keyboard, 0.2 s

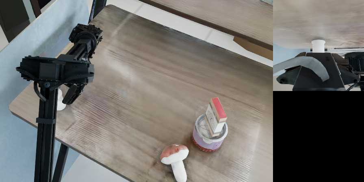R -182 584 412, -49 52 -70, 82 -1 -58, 50. Camera 625, 0 81 58, 100 0 0

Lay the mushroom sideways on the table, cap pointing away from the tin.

> d13 r37 s9
